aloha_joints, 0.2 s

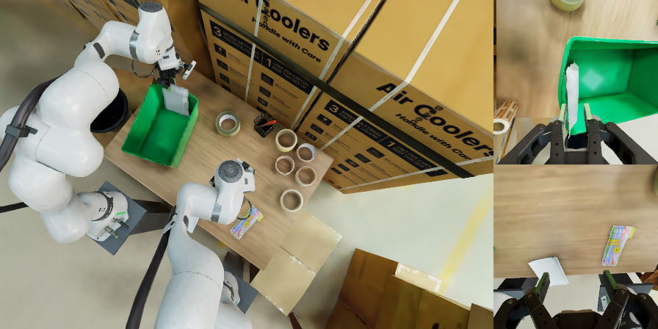R joints 10 -11 18 -149 11 130 23, 338 -108 160, -16 2 -99, -3 -100 -2, 86. L joints -25 26 34 -99 -17 104 92, 577 344 187, -26 -7 -96, -93 -26 27, 28. Camera 329 -215 1201, 15 10 -98, 57 -82 0
[-0.434, 0.456, 0.602, -1.730, -0.292, 1.824, 1.604, 0.33, 0.170, -0.198, 0.318, -2.593, 0.200, 2.261, 0.401, 1.00]

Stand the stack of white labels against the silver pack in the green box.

[-0.497, 0.355, 0.613, -1.760, -0.248, 1.794, 1.535, 0.33, 0.093, -0.258, 0.245, -2.729, 0.168, 2.355, 0.364, 1.00]
